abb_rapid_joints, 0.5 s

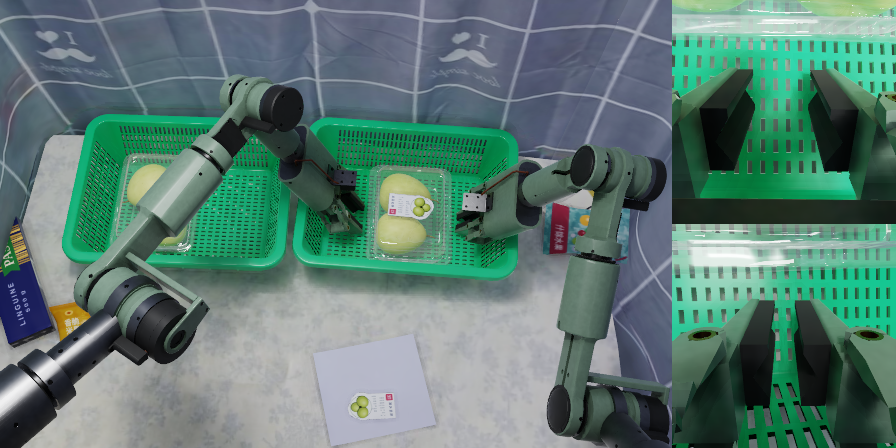R joints 135 -96 -61 -78 6 108 -88, 565 -233 32, 20 31 -93, 98 -10 18, 10. L joints 10 115 -107 -19 -15 81 61, 573 -52 29, -9 -48 -87, -100 7 7, 28. Camera 17 -39 1180, 42 1 -91, 3 -100 0
T_ROB_R: MoveAbsJ [134.9,-96.1,-61.3,-78.4,6.1,107.7,-88.1], vmax, fine, tool0;
T_ROB_R: g_MoveTo 9.8;
T_ROB_L: MoveAbsJ [10.2,114.9,-107.0,-18.8,-14.5,81.5,61.0], vmax, fine, tool0;
T_ROB_L: g_MoveTo 28.2;

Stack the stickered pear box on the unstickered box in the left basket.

T_ROB_R: MoveAbsJ [135.3,-97.6,-62.3,-78.2,5.4,106.7,-86.9], vmax, fine, tool0;
T_ROB_R: g_MoveTo 11.7;
T_ROB_L: MoveAbsJ [10.2,114.9,-106.9,-18.9,-14.6,81.5,61.0], vmax, fine, tool0;
T_ROB_L: g_MoveTo 29.8;
